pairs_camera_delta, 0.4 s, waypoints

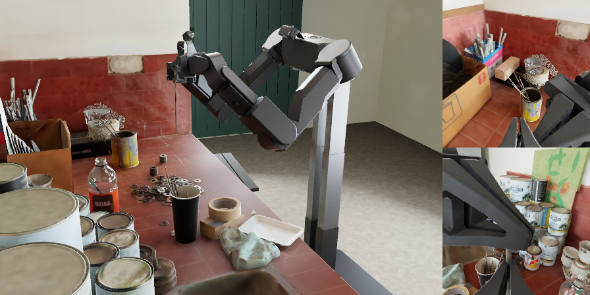R -154 -239 1687, -14 34 -93, -99 -7 13, 2. L -159 -273 1671, -75 -5 66, 64 -27 72, 2. Base. Camera 792, 0 -94 -34

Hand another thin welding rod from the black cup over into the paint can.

R: position x=-2 y=+2 z=-1 rotation rx=+0.0 ry=+0.3 rz=-0.4 grip=-2 | L: position x=+0 y=+1 z=+0 rotation rx=-0.5 ry=+0.0 rz=+0.2 grip=+22 | base forward=+0 left=+0 turn_left=+0.0
